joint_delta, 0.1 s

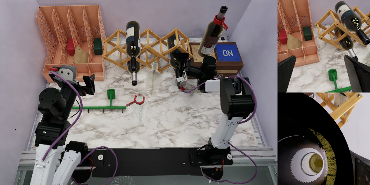R joints 2 110 51 49 -63 -101, 464 -147 154, 41 91 -8, 0 8 100, 85. L joints -10 31 48 -17 3 0, 249 256 339, 98 -20 0, -20 -98 0, 86. Camera -170 42 941, 49 -1 -87, -1 -100 0

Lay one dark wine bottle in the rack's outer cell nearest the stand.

R504498468475515514501 L500500500500500500501
